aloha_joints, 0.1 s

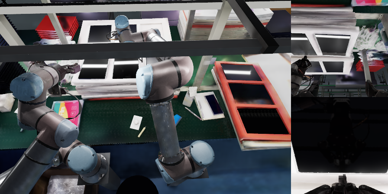R joints 108 -52 68 -124 -96 18, 746 87 180, 35 0 -94, 0 100 0, 0. L joints 57 -147 134 -129 -63 -18, 370 336 423, 84 0 -54, 0 100 1, 87. Camera -189 2 972, 56 -3 -83, -5 -100 1
[0.992, -2.564, 2.331, -2.248, -1.091, -0.323, 0.99, 1.890, -0.907, 1.180, -2.173, -1.670, 0.310, 0.00]

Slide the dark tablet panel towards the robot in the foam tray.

[0.992, -2.564, 2.331, -2.248, -1.091, -0.323, 0.99, 1.894, -0.915, 1.199, -2.181, -1.672, 0.314, 0.00]
